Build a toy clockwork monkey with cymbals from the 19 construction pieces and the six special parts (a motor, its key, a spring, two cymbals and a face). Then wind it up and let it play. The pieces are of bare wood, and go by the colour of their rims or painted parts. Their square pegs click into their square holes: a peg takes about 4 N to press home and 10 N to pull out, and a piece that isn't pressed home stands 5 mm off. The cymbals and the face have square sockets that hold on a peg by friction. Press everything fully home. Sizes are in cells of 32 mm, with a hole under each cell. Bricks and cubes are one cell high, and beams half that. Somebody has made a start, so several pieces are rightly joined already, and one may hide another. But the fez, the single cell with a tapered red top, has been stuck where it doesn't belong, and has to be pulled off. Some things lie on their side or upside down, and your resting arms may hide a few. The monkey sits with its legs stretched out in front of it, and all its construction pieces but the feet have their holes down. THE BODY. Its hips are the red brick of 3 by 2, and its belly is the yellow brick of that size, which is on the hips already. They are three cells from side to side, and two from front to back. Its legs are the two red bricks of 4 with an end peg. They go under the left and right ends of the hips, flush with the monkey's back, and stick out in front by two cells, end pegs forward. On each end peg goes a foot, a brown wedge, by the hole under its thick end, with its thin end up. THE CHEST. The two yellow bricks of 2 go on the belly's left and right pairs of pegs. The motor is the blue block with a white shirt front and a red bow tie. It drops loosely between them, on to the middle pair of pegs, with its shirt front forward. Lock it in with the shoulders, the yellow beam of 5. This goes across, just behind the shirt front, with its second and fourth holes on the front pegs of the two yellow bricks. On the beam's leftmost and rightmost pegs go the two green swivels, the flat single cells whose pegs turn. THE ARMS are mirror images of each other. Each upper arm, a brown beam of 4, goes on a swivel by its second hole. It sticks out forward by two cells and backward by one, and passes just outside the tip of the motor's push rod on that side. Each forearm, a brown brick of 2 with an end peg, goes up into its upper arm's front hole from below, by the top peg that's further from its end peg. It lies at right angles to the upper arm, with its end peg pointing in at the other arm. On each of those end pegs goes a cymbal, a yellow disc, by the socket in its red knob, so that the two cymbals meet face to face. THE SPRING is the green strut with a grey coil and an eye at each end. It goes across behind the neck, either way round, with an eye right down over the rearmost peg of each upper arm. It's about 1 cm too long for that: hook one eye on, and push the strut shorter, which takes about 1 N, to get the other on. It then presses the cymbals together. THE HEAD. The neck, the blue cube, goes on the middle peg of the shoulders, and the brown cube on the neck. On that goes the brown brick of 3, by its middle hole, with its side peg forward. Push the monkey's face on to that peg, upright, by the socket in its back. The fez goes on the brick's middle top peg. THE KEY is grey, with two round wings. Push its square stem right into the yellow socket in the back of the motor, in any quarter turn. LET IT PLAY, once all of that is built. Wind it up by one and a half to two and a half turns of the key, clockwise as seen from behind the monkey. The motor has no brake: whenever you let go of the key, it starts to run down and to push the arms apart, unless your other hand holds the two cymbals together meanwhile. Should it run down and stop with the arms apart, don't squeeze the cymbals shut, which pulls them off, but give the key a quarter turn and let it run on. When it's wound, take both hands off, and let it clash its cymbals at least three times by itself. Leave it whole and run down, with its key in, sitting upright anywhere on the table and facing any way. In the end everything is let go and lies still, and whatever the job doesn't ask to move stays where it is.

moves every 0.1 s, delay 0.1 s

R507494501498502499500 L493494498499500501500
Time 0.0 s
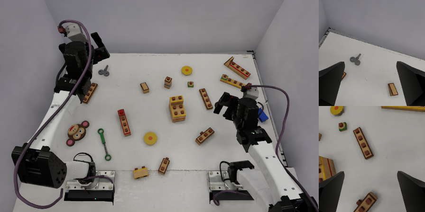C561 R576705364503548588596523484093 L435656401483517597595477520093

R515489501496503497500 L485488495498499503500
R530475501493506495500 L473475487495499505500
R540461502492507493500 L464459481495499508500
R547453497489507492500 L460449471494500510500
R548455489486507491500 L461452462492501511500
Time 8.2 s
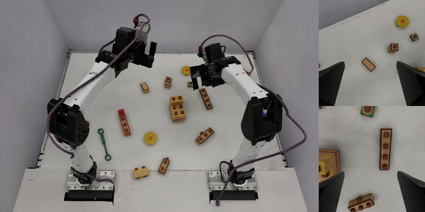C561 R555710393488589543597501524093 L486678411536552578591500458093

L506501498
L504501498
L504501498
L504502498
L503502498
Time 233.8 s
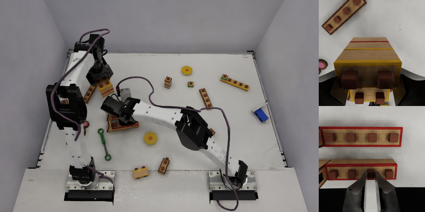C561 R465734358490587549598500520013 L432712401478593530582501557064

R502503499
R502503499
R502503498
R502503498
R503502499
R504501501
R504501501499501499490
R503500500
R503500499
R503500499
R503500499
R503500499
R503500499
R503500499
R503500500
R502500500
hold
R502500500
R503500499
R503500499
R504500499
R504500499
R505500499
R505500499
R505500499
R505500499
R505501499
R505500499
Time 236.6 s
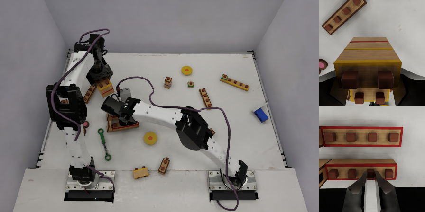C561 R465734358489586549598501520013 L432712401478593530582501557064

R505501499
R504501499
R504501499
R504501499
R504501499
R504501499
R503501499
R503501499
R503501500
R503500500
R503501499
R502500500
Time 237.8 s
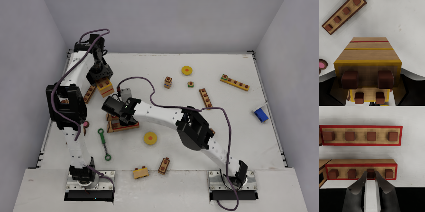C561 R466734358489587548598501520014 L432712401478593530582501557064

R502500500
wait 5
R501500501
hold
R500501502
R500501502
R500500502
R500500502
R500500503
R499501503
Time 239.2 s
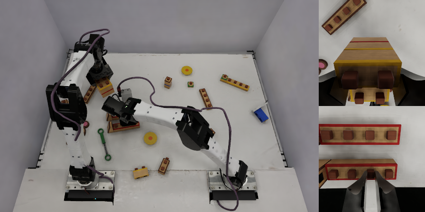C561 R466734357490587548598500520014 L432712401478593530582501557064

R499500503
R498500503
R498500503
R498500503
R497500503
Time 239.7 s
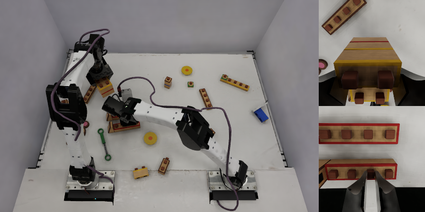C561 R467734357490588547598500520014 L432712401478593530582501557064

R497500503
R497500503
R496500503
R496500503
R496498503
R496495503
R497492503
R497490503
R496489503
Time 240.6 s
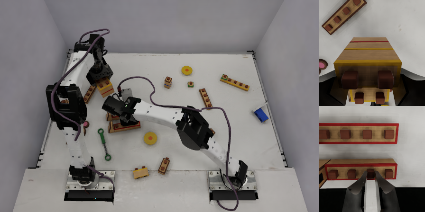C561 R468734357492588546598499520014 L432712401478593530582501557064

R494487502502500502490
R491488502502501503490
R489488502502501504490
R488490502502501504490
R488492502502501505490
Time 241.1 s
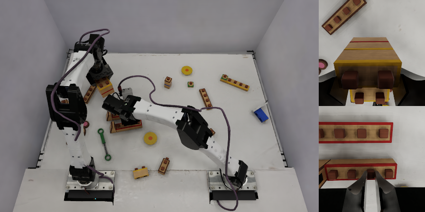C561 R469733357495589545598496520014 L432712401478593530582501557064

R488493502503501505490
R488495502503501505490
R488496502503501505490
R489497502503501505490
R489497502503501505490
R489498502503501505490
R489498501503501505490
R489498502503501505490
R489498502503501505490
R489498502503501505490
R489498501503501505490
R490498502503501505490
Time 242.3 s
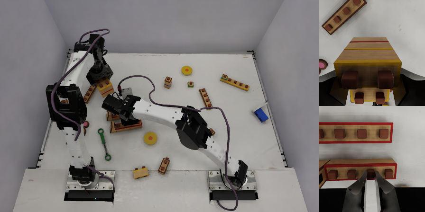C561 R469734357495589545598496520014 L432712401478593530582501557064

R490496501502501504490
R491496501502501504490
R491496501502501505490
R491496502502501505490
R491496501502501505490
R490496501502501504490
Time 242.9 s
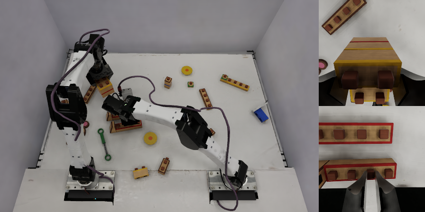C561 R469734357495589546598495520014 L432712401478593530582501557064

R490496501502501504490
R489492500502500504490
R488489499502500503490
R488486500503501502490
R488483501503501502490
R491482500
R493481498502500501490
R494481497
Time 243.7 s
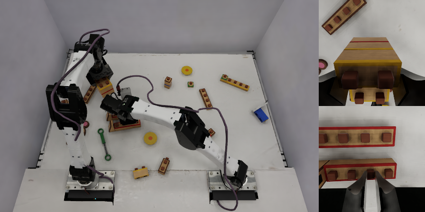C561 R468734358496588547598495519014 L432712401478593530582501557064

R493482498
R494484497
R494485497
R493486498502500503490
R493489498502500503490
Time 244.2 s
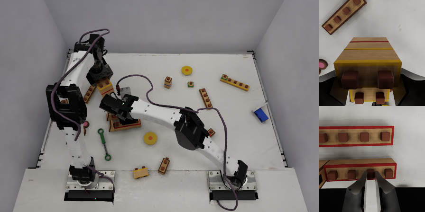C561 R467732358496588547598494519014 L432712401478593530582501557064

R495495499
R498498500
R499500501
R499502502
R499503502
R499504501
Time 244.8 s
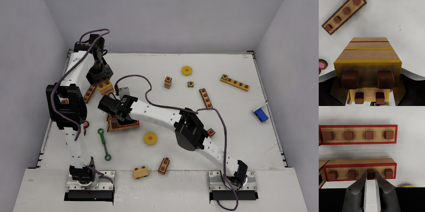C561 R466731358495588548598495519014 L432712401478593530582501557064

R500504501
R500503501
R500503501
R500502501
hold
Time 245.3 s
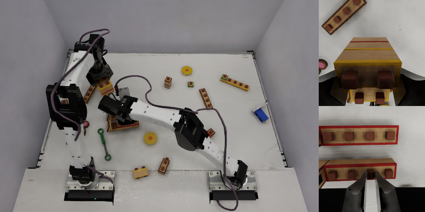C561 R466733358495588548598495519014 L432712401478593530582501557064

R500498501
R499497501
R500496501
R500494501
R500494501
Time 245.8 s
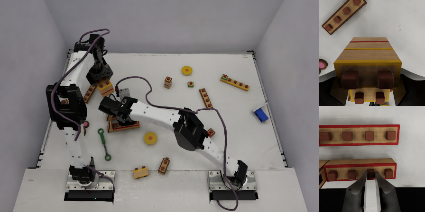C561 R466734358495588548598495519014 L432712401478593530582501557064

R500495501
R500495501
R500495501
R500495501500500500514
R500495500500500500512
R499495500500500500511
R499495500
R500495500
R500497500
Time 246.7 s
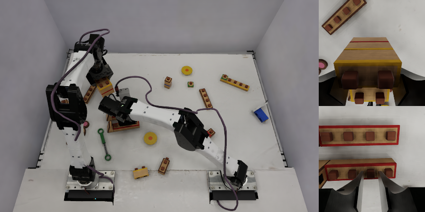C561 R465733358495587548598496519025 L432712401478593530582501557064

hold
hold
hold
R500502500
R500502500
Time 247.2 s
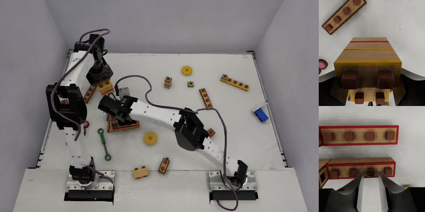C561 R466732358495588548598495519025 L432712401478593530582501557064

R500502500
R500503500
R500503500
R500503500
R500503500
R500503500
R500503500
R500503500
R501494498
R502485495
R501473492501500501500
R500462490502501503500
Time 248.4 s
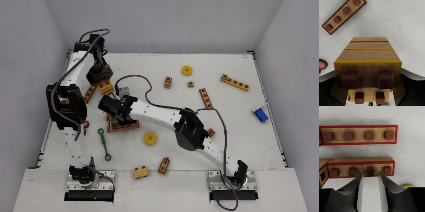C561 R466730358495587548598495518025 L432712401478593530582501557064

R495467489506502508500
R491471490510503513500
R490478491513504518500
R488485494515506522500
R488490495515507525500 L509500496500502501490
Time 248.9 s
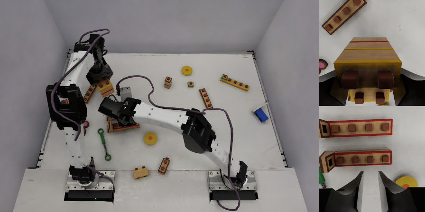C561 R467724353489582556599503515025 L432712401478593530582501557064

R488490496515507527500 L519499492501504501490
R491488496514507527500 L530499484501507501490
R493484496513506527500 L539498477502510502490
R493482498512505524500 L538492478504509501490
R498483496511505523500 L535487478506509501490
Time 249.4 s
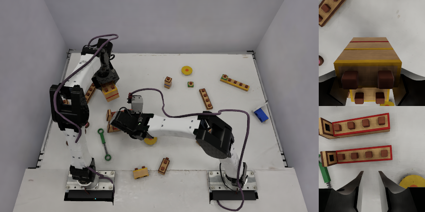C561 R470724349476570567597523510025 L443715394481594528587504548064

R502485495510505522500 L532488479507508501490
R507488492509505521500 L531492477507508502490
R511488491508505521500 L532495473506509502490
R513487491508505522500 L532496472506510502490
R515488491508505521500 L529496472506510501490
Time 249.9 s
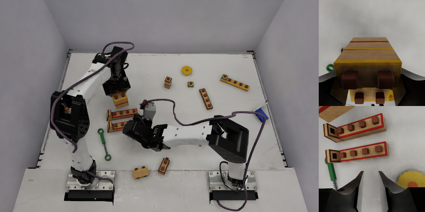C561 R477723345468558575591540507025 L456714384484593534593503536064

R517488491507504521500 L527497471507510501490
R516488492507504520500 L524498471507509501490
R516488492506504519500 L521499472507508501490
R508488495505503515500 L514498483506505501490
R506490495504502514500 L510502488505503500490
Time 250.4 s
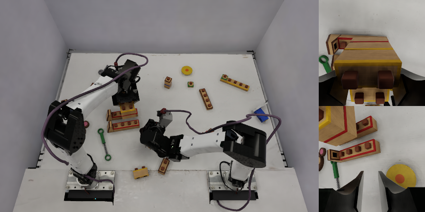C561 R486722342463547580583555506025 L466715371489592538598502521064

R507492496503501512500 L507505492505502500490
R511496494503501510500 L506508490505502501490
R508496494502501508500 L506506491504502501490
R502495496502500506500 L504504497505501500490
R500497497501499504500 L501504502505500499490
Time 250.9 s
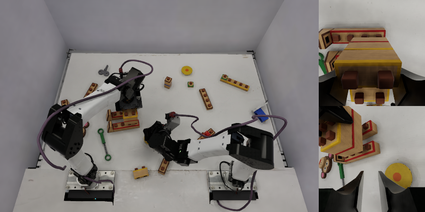C561 R489720341461541582577563506025 L469718367490591539598503517064

R500499497 L499506503505499500490
R501501497 L499506502504499500490
R501502497 L499506503504499500490
R501502497 L500506503504499500490
R501502497 L499505502503499500490
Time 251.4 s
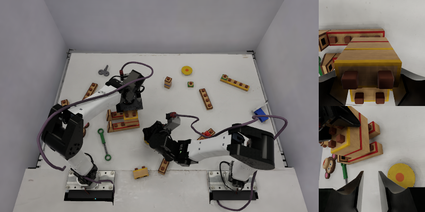C561 R489720341460540583576564506025 L469721367491591541598502517064

R500500497 L499503502503499501490
R499499498 L499501502503499501490
R499499498 L499501501
L498501501
R500502499 L498501501
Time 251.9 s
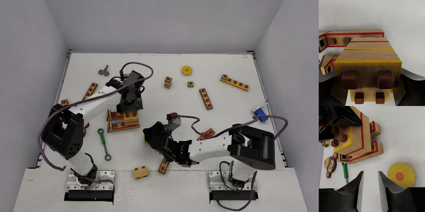C561 R489719341459539583576565506025 L469721368491591542598501518064

R500502499
R500502499
hold
L501498500
L501498500
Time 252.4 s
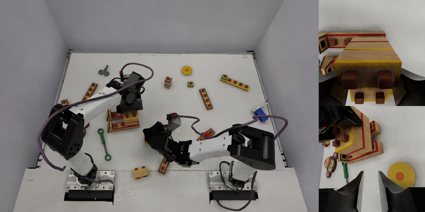C561 R489719341459539583576565506025 L468722368490590543598502518064

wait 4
L499501500
L498501501500499499490
L498501501
L499502501
L499501502
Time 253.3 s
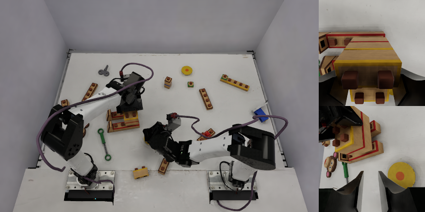C561 R489719340459539582575565507025 L469722368490590543598502518064

L499502502501499498490
L499502502
L499503502
L500501503
L500500503
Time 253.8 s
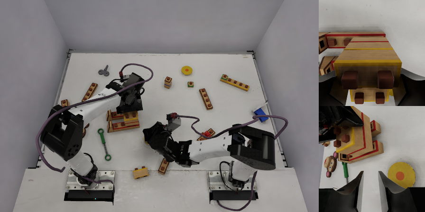C561 R489719340459539582576565507025 L469722368491589544598501519064

L500501502
hold
hold
hold
hold
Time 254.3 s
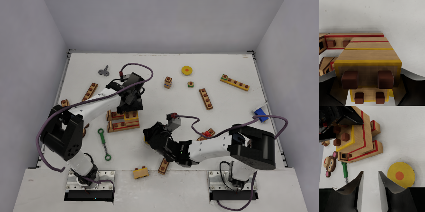C561 R489720340459539582576565507025 L469722368491589545598501519064

hold
hold
hold
hold
hold
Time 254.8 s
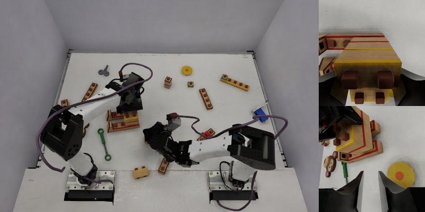C561 R489720340459539582576565507025 L469722368491589545598500519064

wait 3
L499501500
L499503500
L499504500
L500504500499500501490
L500503500
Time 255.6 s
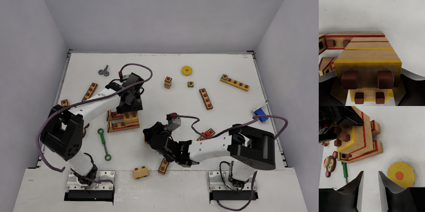C561 R489720340459539582576565507025 L468723368491589544598500519064

L500503500
L500504500
L500504500
L500505500498500501490
L500506500
L500507500
L500508500
L500509500
L500510500
L500510499
L500509499
L500508499
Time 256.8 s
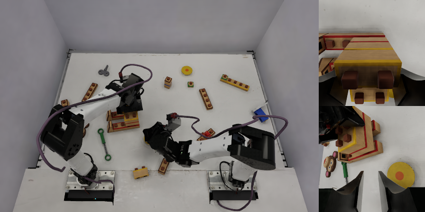C561 R489720340459539582576565507025 L469724368491589544598500519064

L500507499
L500507499
L500506499
L500504499
L499502499
L499502499
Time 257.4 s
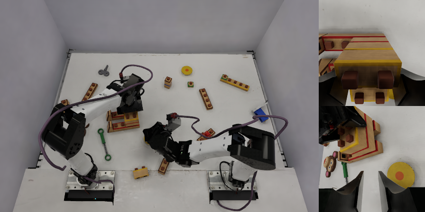C561 R489720340459539582576565507025 L469725368491590543598501519064

L500502499
L500502499
L499502499
L499502499
L500502499
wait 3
L496513489494500503490
L492524480490501505490
L490530475487501506490
L484538464482501509490
L479546453476501511490
L477547450475501511490
L478543451477501510490
L479538453478501510490
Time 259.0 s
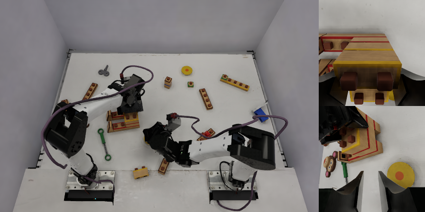C561 R489720340459539582576565507025 L469727368490590542598502519064

L479538453478501510490
L478538453478501510490
L486525469486501506490
L493512485494501503490
L497502494499500501490
L500497500502500500490
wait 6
R506501509501501497528 L499499499501500500514
R511503518501501493528 L500499499501500500514
R519506529501502488520 L500491497501500500513
R526507537501502484500 L501482497
R525506536501501484500 L502476497
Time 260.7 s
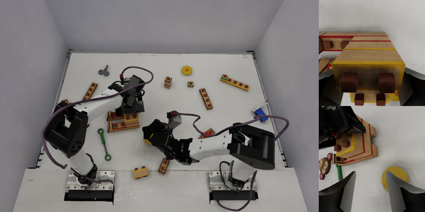C561 R494722346464542583581558505053 L469728367490591541598502519077

R524503534500499484500 L501465496
R523500534500498484500 L502455496503500499500
R525498535500498484500 L502449496503500499500
R528497535500498484500 L503452490502500499500
R530497533499497484500 L503458484499500499500
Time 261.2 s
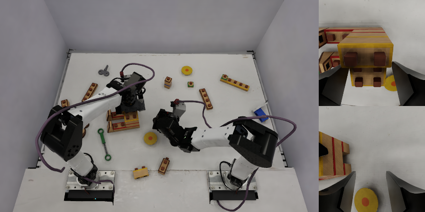C561 R505726359476550583592539503053 L470718366491590542598501519077

R531497532499497484500 L503463479497500499500
R533495531498496484500 L507474470493500497500
R534493530498496485500 L512483462490501494500
R535492529498496486500 L517492454487501492500
R536491527497496487500 L518497449484501491500
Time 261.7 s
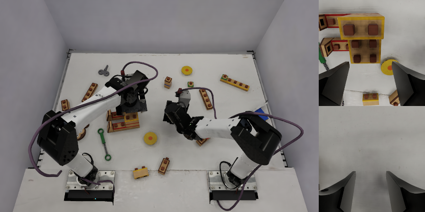C561 R520730370487559580598518503053 L474711357494593537598499517077

R536490526497495487500 L516501446483500491500
R536488526497495488500 L513504444481500492500
R524486519499495492500 L508502457485500494500
R525486517499495493500 L507501457485499495510
R528486517499495492500 L506503455485499495510
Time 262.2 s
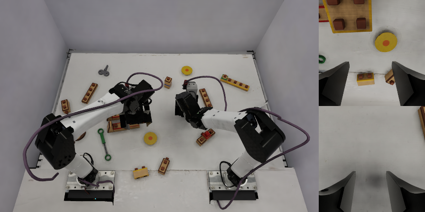C561 R533732376495566575600502505053 L480714342501598522598495517079

R536484521498496491500 L506505447482499495507
R527482520500497495500 L504502457486499496500
R526481517500496495500 L503502458485498496500
R528482515499495495500 L502503456484498496500
R537482517498495493500 L502507448482498496500
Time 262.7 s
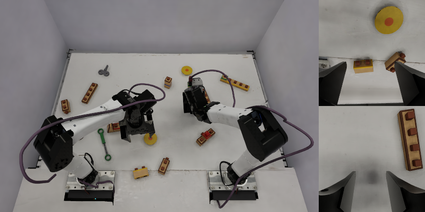C561 R545733380500571571599492508053 L482718330504600508598494518086

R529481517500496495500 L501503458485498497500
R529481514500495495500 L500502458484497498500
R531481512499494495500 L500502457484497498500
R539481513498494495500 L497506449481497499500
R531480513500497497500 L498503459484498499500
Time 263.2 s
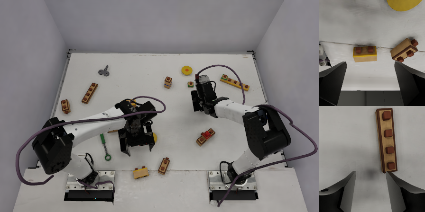C561 R561733382505576564598482513053 L481723313504599490598498521086

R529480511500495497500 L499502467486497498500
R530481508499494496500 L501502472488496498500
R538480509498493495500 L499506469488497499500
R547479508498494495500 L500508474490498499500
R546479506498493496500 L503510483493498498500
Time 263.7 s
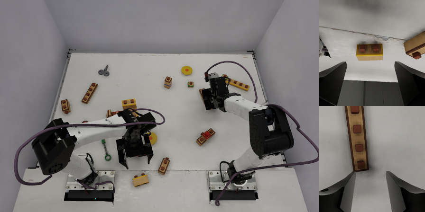C561 R575733383509581559596477518053 L480728303503598479597502523086

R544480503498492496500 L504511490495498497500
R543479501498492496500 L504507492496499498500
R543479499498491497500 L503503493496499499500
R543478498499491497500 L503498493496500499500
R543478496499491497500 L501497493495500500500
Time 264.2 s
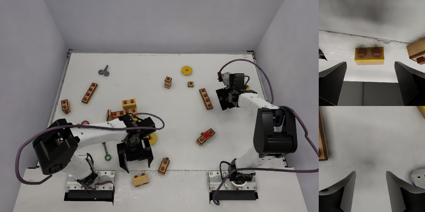C561 R594731381511585552593473525053 L481731302506598479597500525086

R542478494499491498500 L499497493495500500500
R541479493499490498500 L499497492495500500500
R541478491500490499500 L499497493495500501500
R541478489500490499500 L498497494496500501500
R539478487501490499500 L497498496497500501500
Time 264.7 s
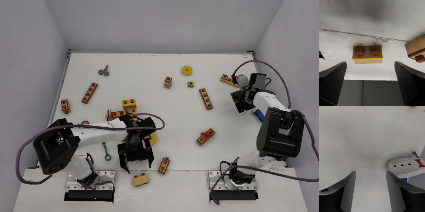C561 R611730375510588546590473533053 L482731301506597476597500525086

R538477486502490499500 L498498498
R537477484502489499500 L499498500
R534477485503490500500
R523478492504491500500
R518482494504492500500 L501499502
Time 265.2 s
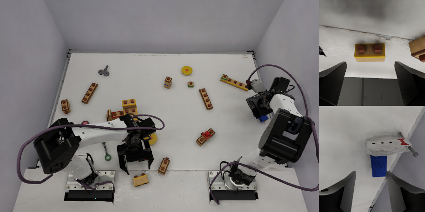C561 R625728368508590543588474539053 L481731300505596474597501525086

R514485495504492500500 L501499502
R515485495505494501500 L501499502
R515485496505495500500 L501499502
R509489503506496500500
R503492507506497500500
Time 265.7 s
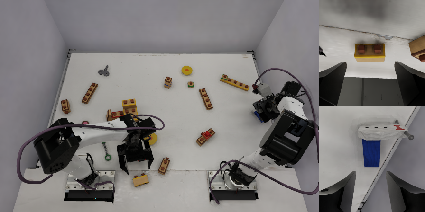C561 R631728363505590542585474545053 L481731300505596474597501525086

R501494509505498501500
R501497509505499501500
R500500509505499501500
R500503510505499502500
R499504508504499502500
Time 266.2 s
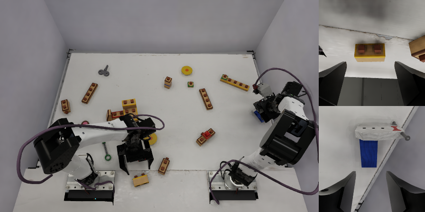C561 R632727365506589545584472546053 L481731300505596474597501525086

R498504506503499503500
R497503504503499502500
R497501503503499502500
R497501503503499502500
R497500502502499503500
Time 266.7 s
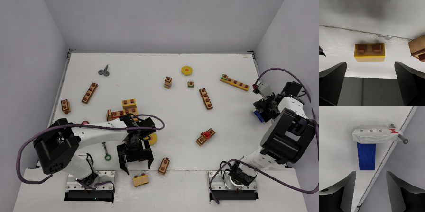C561 R632728365506589545584472546053 L481731300506596474597501525086

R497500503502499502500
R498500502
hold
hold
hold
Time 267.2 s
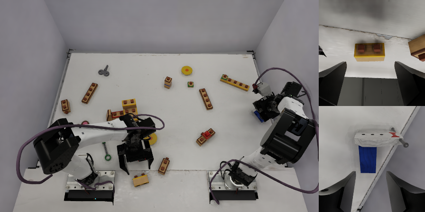C561 R631728366503588547584472546053 L481730300506596474597501525086

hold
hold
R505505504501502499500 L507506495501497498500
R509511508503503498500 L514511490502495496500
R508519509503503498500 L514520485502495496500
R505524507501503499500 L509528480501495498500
